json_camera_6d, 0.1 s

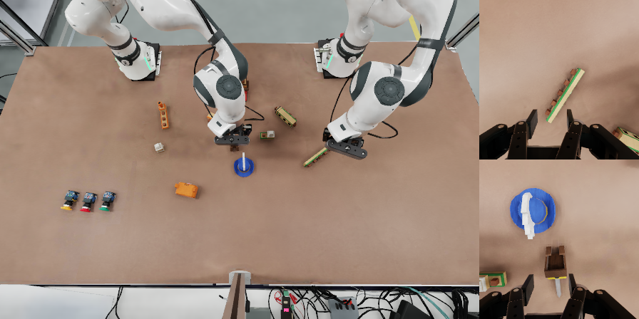R -21 -97 912, 2 28 96, -100 1 2, 53. L 367 -50 840, 3 32 95, -93 -34 15, 46. Camera 928, -2 -33 -94
{"right": {"position": [-0.021, -0.097, 0.912], "rotation": [-0.001, 0.959, -0.282, -1.000, 0.006, 0.023], "gripper": 0.053}, "left": {"position": [0.367, -0.050, 0.840], "rotation": [-0.370, 0.883, -0.289, -0.928, -0.341, 0.147], "gripper": 0.046}}

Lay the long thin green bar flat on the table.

{"right": {"position": [-0.057, -0.102, 0.880], "rotation": [-0.001, 0.960, -0.281, -1.000, 0.001, 0.006], "gripper": 0.053}, "left": {"position": [0.363, -0.050, 0.859], "rotation": [-0.491, 0.825, -0.278, -0.871, -0.457, 0.182], "gripper": 0.045}}
